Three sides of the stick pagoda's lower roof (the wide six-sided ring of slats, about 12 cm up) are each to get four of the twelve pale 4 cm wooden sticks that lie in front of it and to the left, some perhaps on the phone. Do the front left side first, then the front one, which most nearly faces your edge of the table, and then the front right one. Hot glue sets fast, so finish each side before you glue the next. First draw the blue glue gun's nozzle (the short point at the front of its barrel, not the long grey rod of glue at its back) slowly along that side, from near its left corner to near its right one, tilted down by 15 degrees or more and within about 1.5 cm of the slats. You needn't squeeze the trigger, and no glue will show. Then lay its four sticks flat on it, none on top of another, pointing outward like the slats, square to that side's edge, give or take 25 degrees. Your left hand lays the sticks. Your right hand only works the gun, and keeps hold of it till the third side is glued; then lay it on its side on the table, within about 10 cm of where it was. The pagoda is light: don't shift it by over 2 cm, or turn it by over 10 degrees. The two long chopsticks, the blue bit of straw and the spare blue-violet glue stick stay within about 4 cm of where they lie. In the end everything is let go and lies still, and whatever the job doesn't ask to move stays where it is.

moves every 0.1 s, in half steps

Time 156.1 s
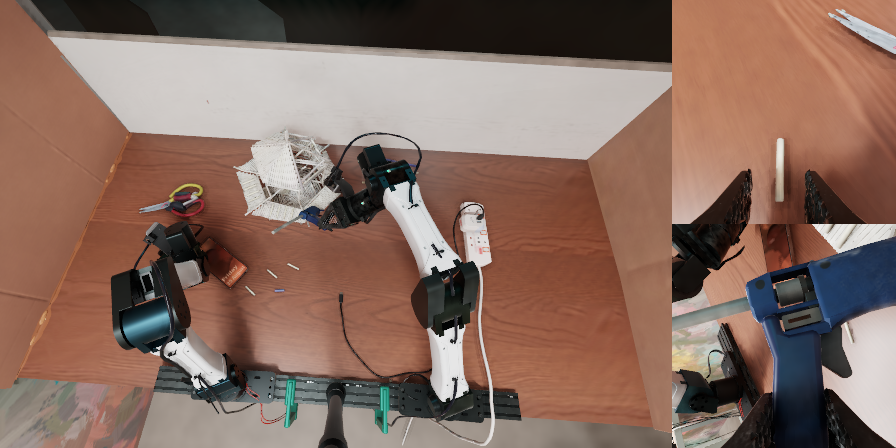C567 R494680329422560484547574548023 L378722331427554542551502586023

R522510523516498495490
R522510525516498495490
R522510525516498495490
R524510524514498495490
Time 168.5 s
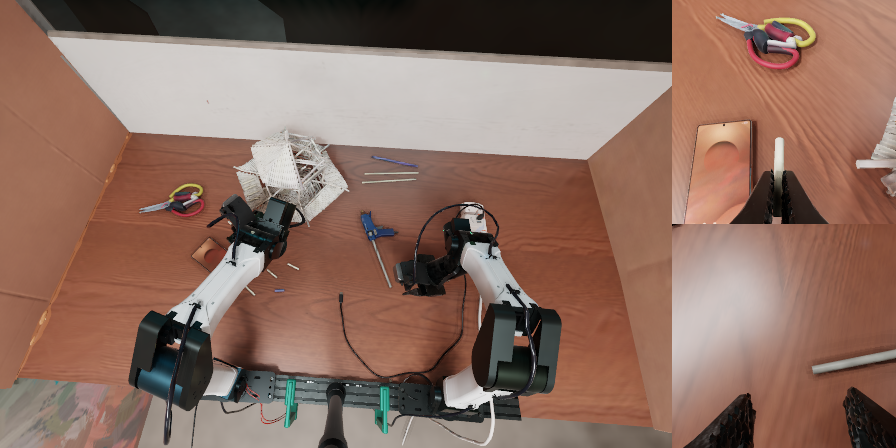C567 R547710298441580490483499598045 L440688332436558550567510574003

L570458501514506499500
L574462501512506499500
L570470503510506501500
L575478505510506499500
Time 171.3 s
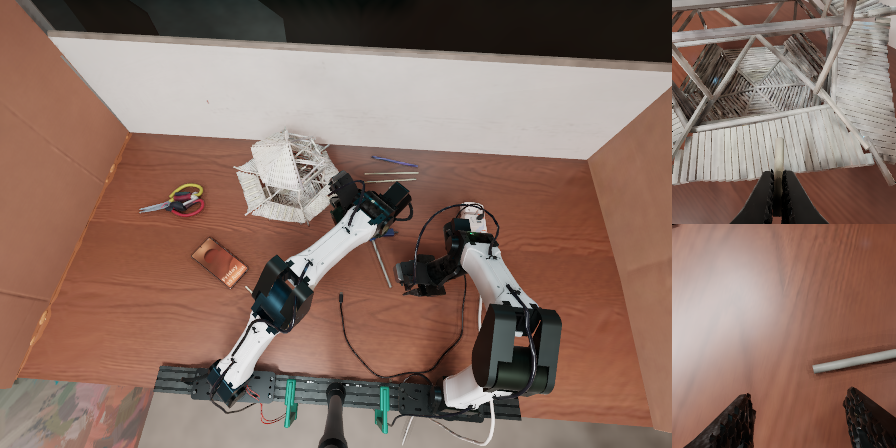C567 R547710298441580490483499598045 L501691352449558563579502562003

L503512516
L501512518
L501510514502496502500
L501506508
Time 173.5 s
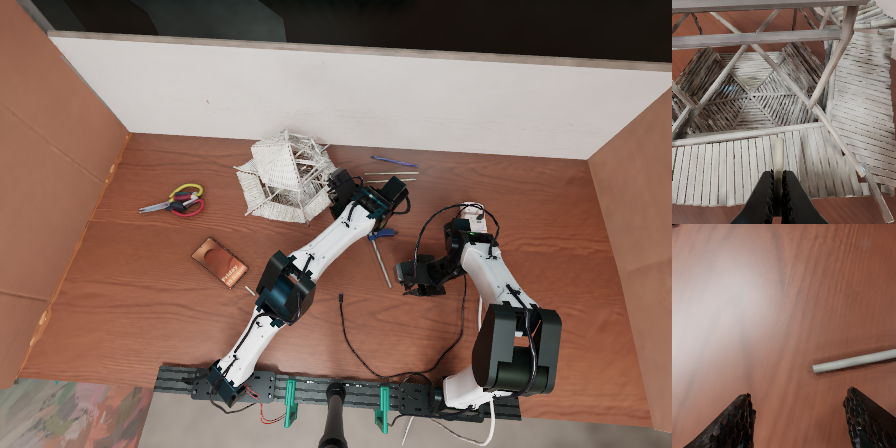C567 R547710298441580490483499598045 L500693356446557562576500565003

L486522505
L488518505496498500500
L490520503
L492524501494500502500
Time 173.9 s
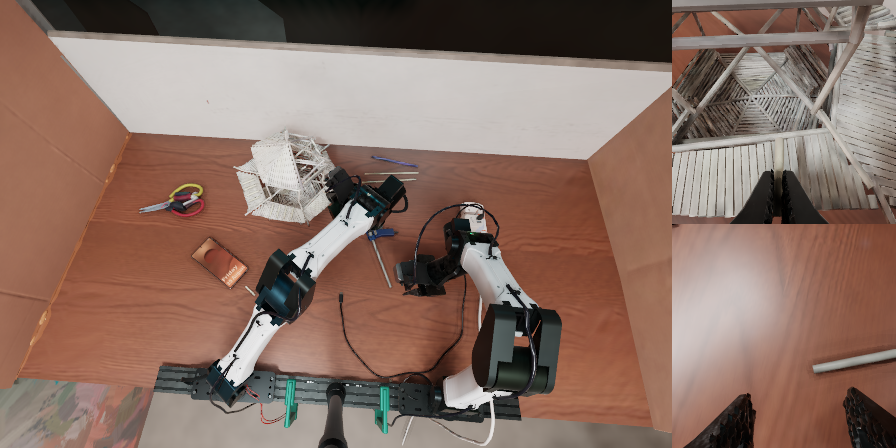C567 R547710298441580490483499598045 L499693357446557562575500566003

L494528498492500505500
L496530498492500505500
L496528498494500502500
L498518500
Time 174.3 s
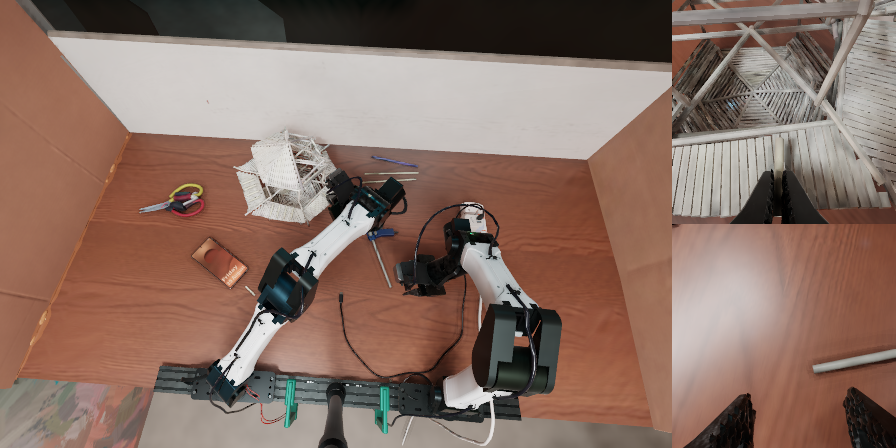C567 R547710298441580490483499598045 L498697357445557561575502566003

L496510498496500500514
L496510498496500500510
L496510498
L496510498
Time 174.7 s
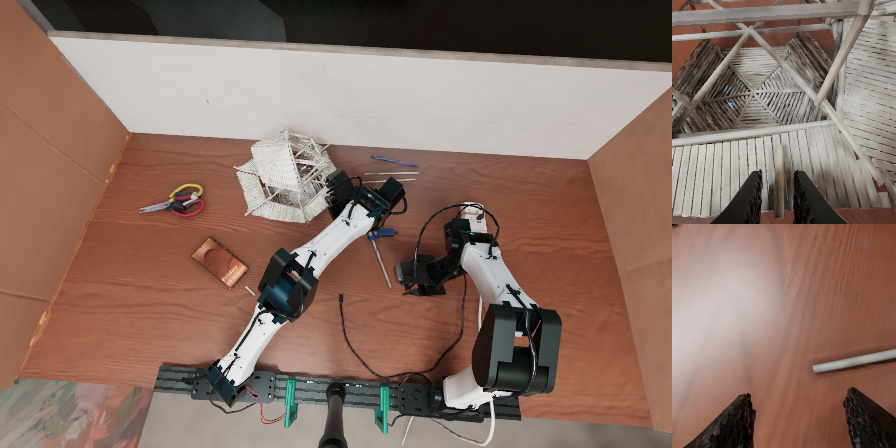C567 R547710298441580490483499598045 L498697357445557561575502566013

L496510498
L496510498
L498510496
L500508496
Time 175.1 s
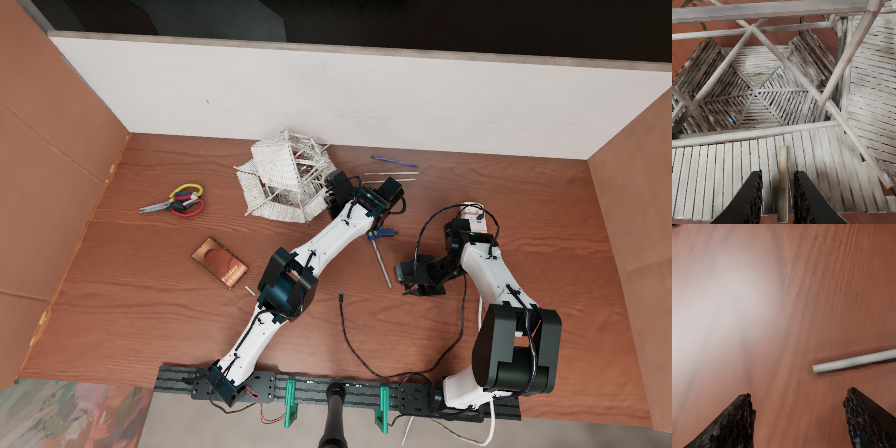C567 R547710298441580490483499598045 L498697357444558560575503566013

L500504498
hold
hold
hold
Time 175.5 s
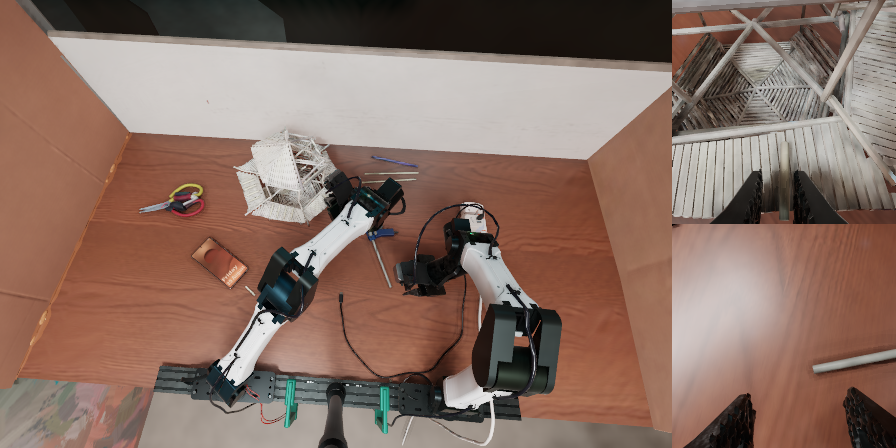C567 R547710298441580490483499598045 L498698357445558560575503566013

hold
L500486500502500500500
L500476500504500498500
L502464500506500496500
L500450500510500493500
L502442500511500491500
L500434498511500491500
L509432479511502491500
L519432461509502491500
L514434435508502493500
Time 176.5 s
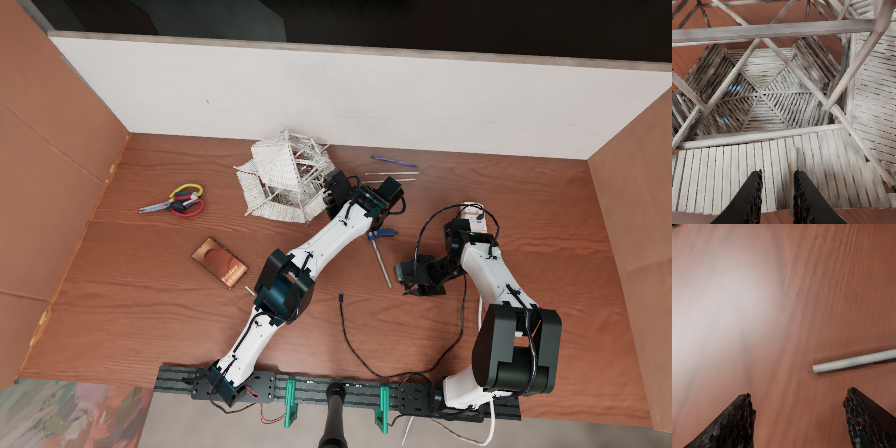C567 R547710298441580490483499598045 L497695356445558560575502566013

L514438417509504491500
L511444433509502491500
L500446436511502491500
L483456431509500491500
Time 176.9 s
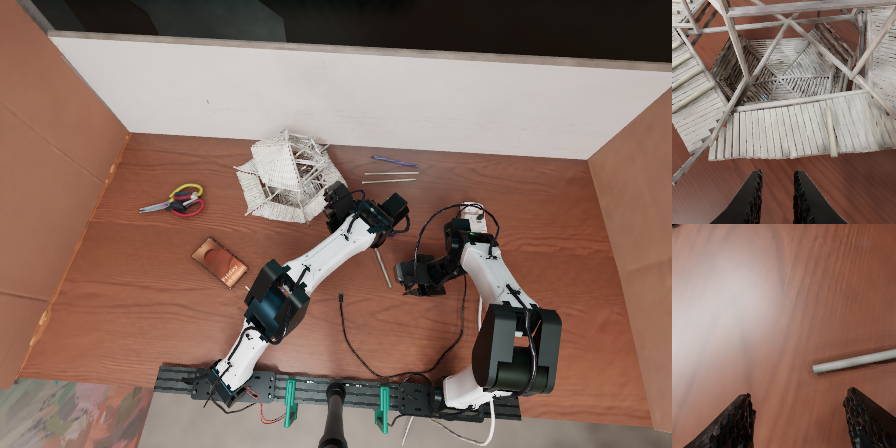C567 R547710298441580490483499598045 L497691343446559560576504565013

L472464418508500493500
L474464418511500489500
L486466445511500489500
L479478451511500491506
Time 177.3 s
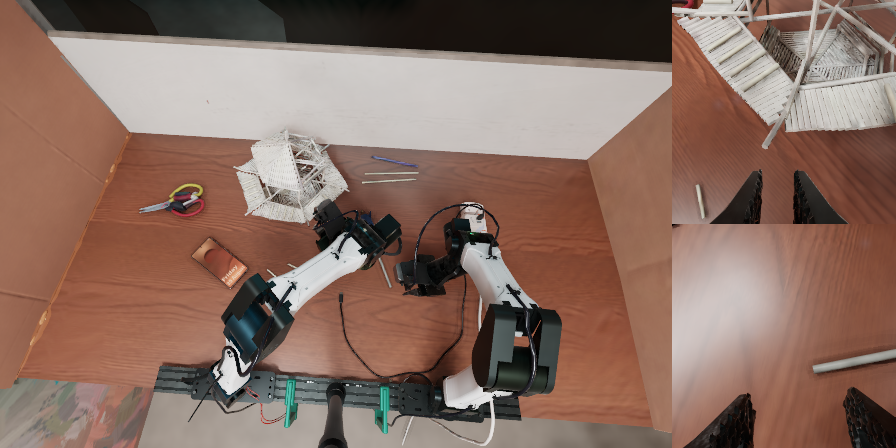C567 R547710298441580490483499598045 L492690331446559561576503564015

L468490448510498493506
L473488454508498495500
L471490458510498493500
L463498456512496493500
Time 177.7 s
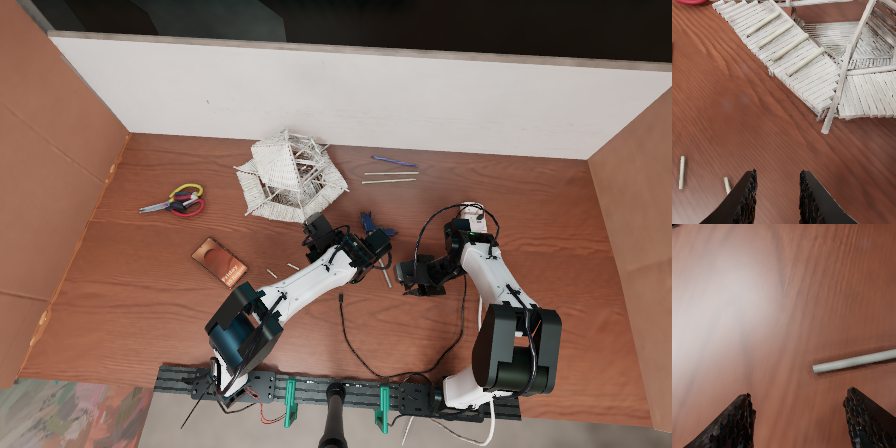C567 R547710298441580490483499598045 L485694324445559560575504565019

L461498459510496495500
L461502463510496495505
L457506463510496495505
L457506465510496497500
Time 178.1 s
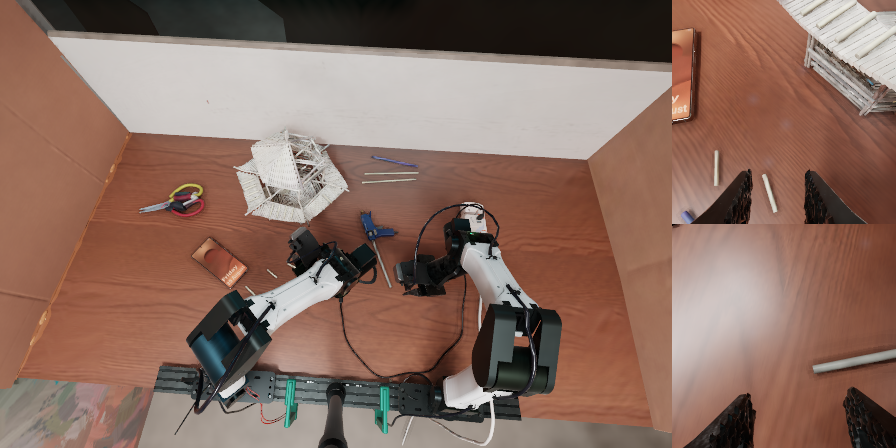C567 R547710298441580490483499598045 L476699317443558558574505567023

L454508467510496497500
L450512465512494497500
L454508469510494499500
L452512469510494499500
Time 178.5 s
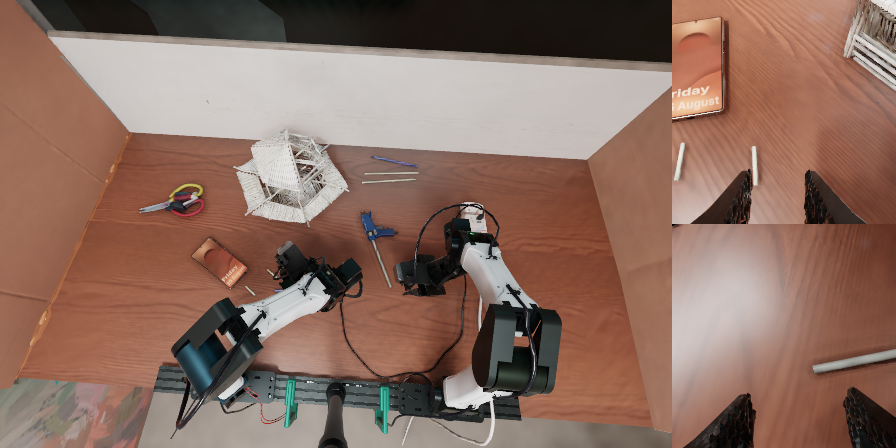C567 R547710298441580490483499598045 L468704310441557557572506569023

L450516469512494499500
L452512471510494499500
L450512471512494499500
L448514470512494499500
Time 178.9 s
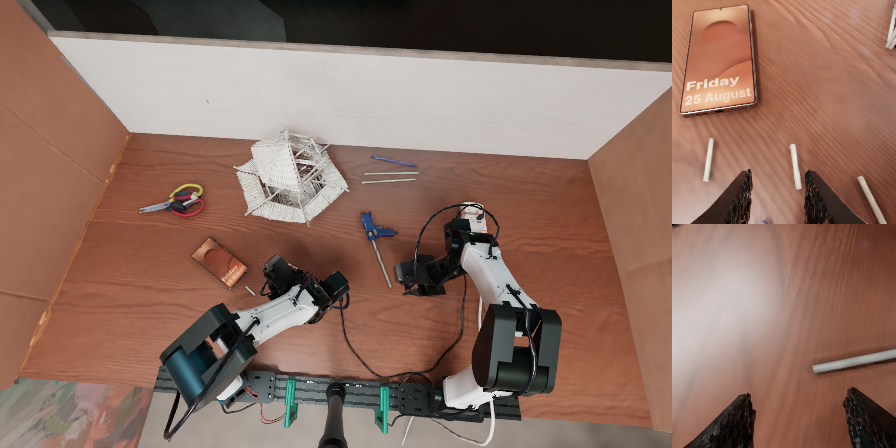C567 R547710298441580490483499598045 L460710304439556556571507570023

L450512471512494499500
L452514475512494499500
L456514479512494499500
L458512479510494499500
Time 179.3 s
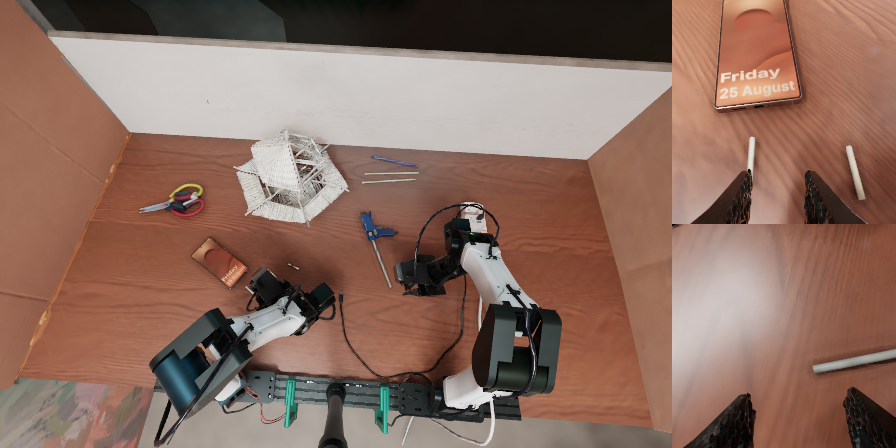C567 R547710298441580490483499598045 L451716298437555555569507572023

L467508484510494499500
L478506494510496499500
L484506501510498497500
L486504503510498499500
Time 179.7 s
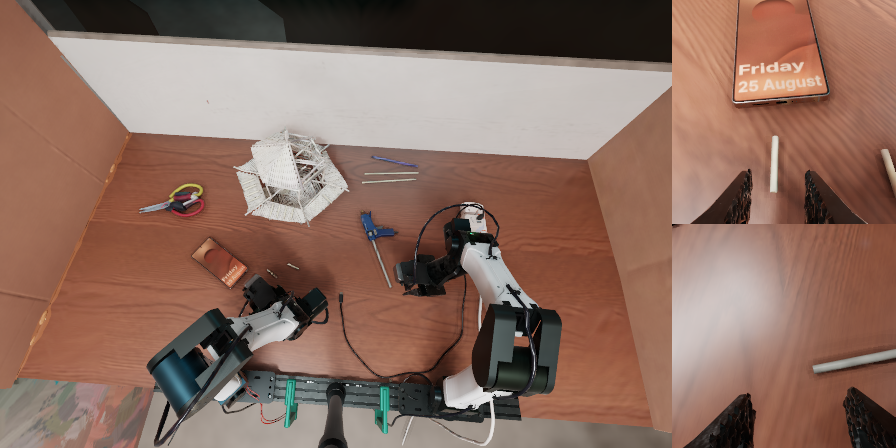C567 R547710298441580490483499598045 L447719296436554555567504574023

L486504501506498502500
L488502503
L488504503
L488506501
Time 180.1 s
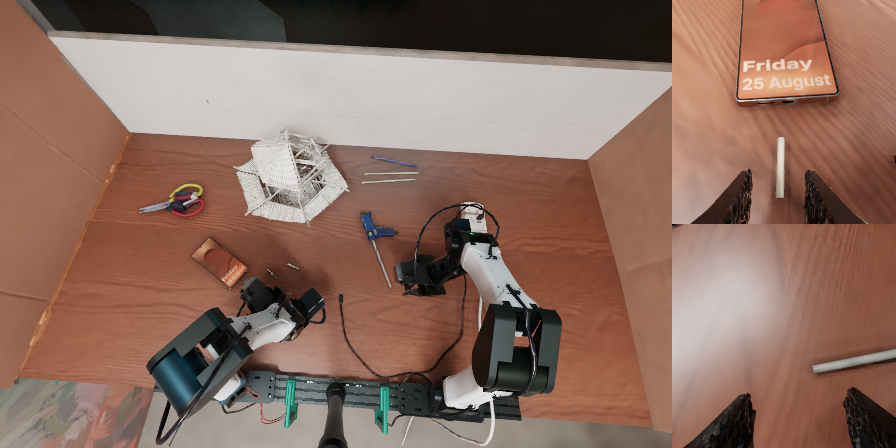C567 R547710298441580490483499598045 L445721296437554555566502575023

L490504501502502506500
L492500501502502506500
L494496502
L496492504
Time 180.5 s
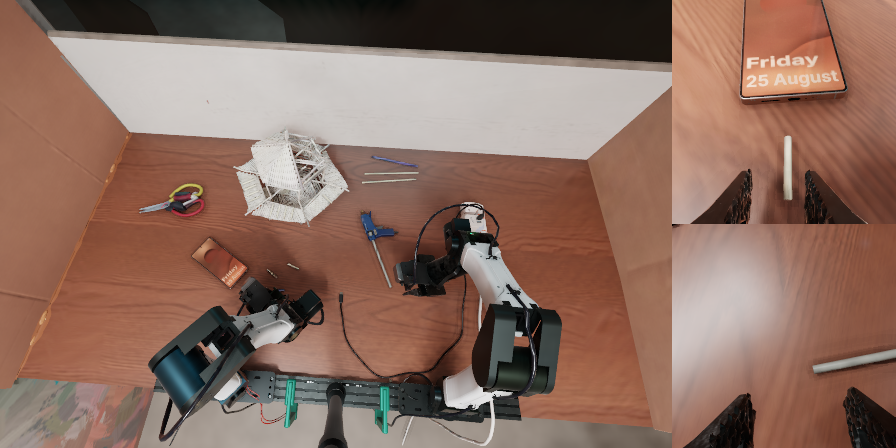C567 R547710298441580490483499598045 L445723296436554555567503574023

L498492504
L498492504
L498492504
L498494504
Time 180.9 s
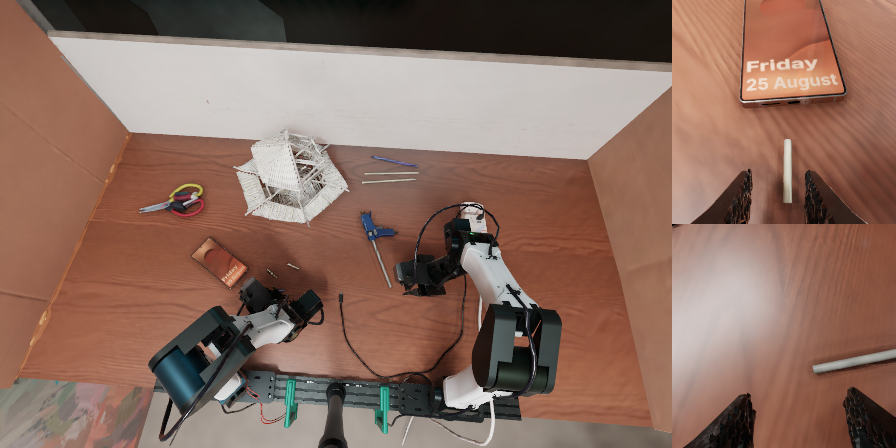C567 R547710298441580490483499598045 L444722296436553556567503574023

L500496504
hold
hold
hold
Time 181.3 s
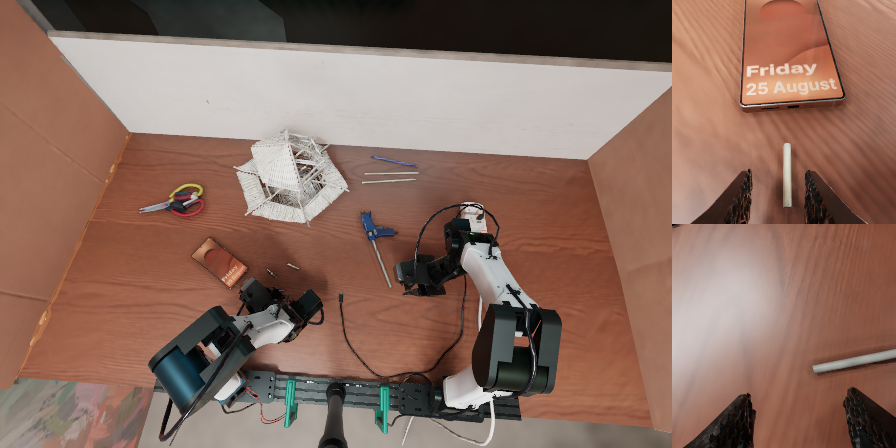C567 R547710298441580490483499598045 L444722296436552556567503574023

hold
L500508504
L499518508
L495524508
L490526505
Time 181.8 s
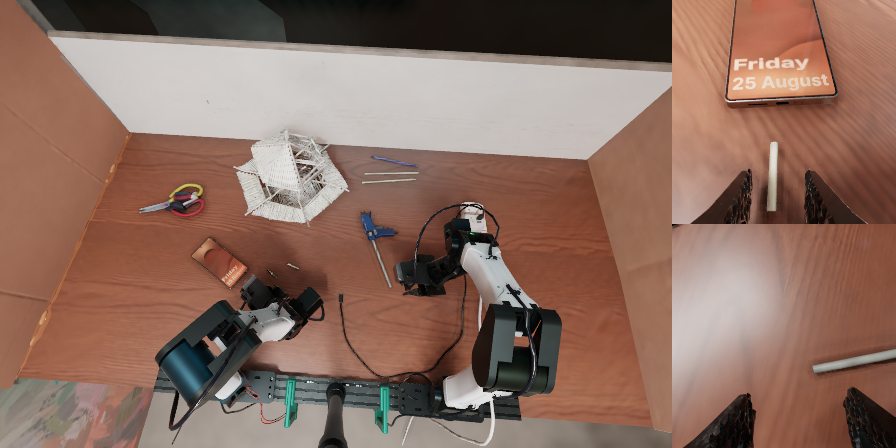C567 R547710298441580490483499598045 L445725298436552557567500575023

L490524501494500504500
L492520497494500504500
L496512494
L498506496
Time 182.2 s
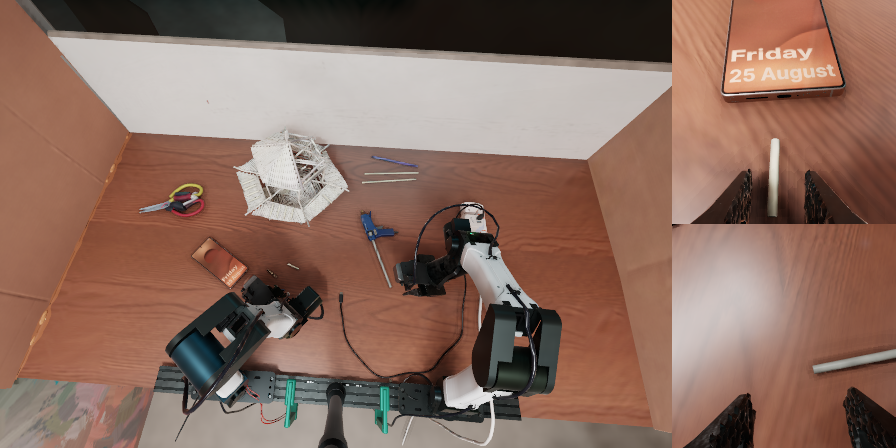C567 R547710298441580490483499598045 L444727298436552556566502575023

L498502496
L498502496
L498502496
L498502496
L500500498500500500495
L500498500502500498495
L502498502502500498493
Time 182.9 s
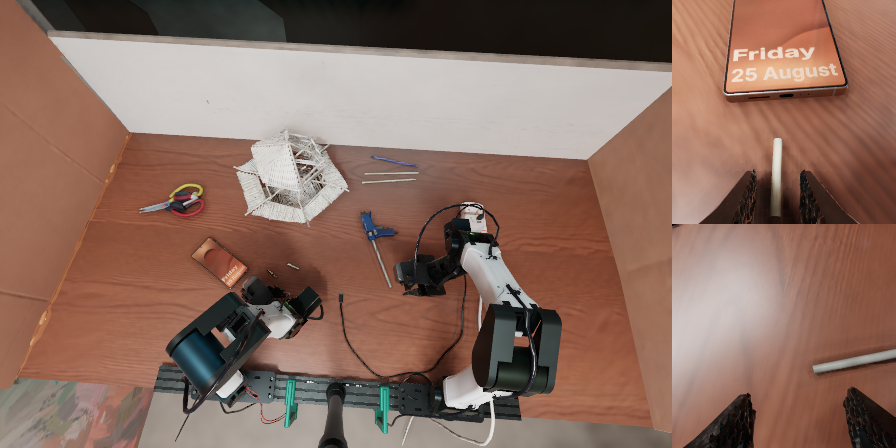C567 R547710298441580490483499598045 L444727298435552556566503575018

L502496502502500498493
L502496502502500498493
L502496502502500498495
L502496502502500498495
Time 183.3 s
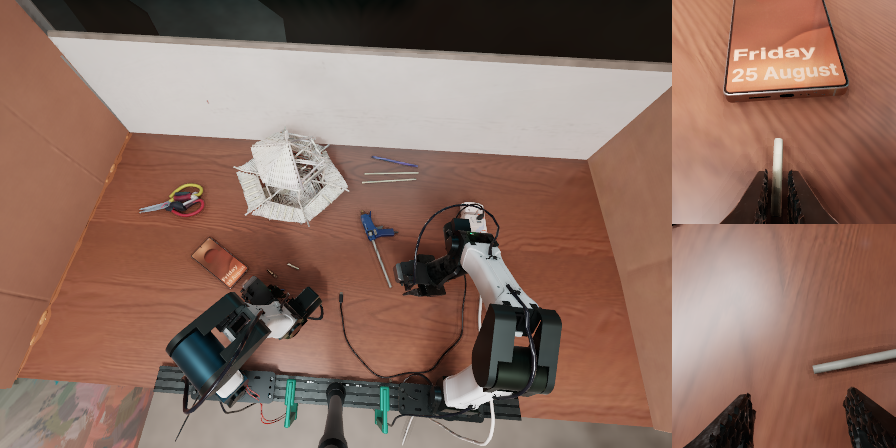C567 R547710298441580490483499598045 L444727298435552556566503575006

L502496502502500498495
L509486507508500493500
L513478511511500489500
L517466517517500483500
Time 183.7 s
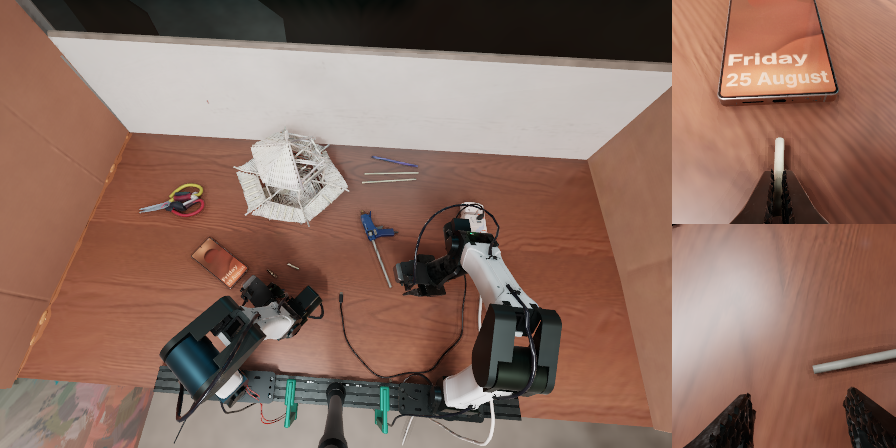C567 R547710298441580490483499598045 L445725299437552558566497575003

L519462519519500481500
L517456517513500487506
L515456513506500494500
L532442532502502498500
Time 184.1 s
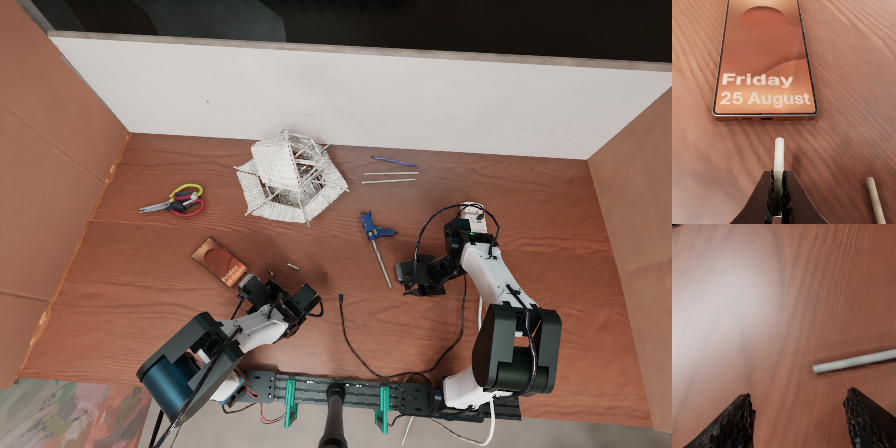C567 R547710298441580490483499598045 L446719301439552560566492574003

L554428554504502496500
L569420569504502496500
L573424571502504498500
L573430571
